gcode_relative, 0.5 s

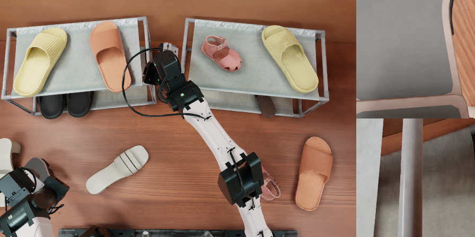R 554 103 195, 66 49 -57, 9 -80 -59, 12. L 156 387 134, 21 19 -96, 81 -59 6, 53. Camera 152 6 969, 28 0 -96, 1 -100 0

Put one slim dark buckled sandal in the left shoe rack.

T1 G91 G1 X0.0 Y0.0 Z0.0 A0.0 B0.0 C0.0 S0.0
T2 G91 G1 X34.4 Y-7.0 Z31.5 A-17.2 B-2.8 C11.1 S32.1
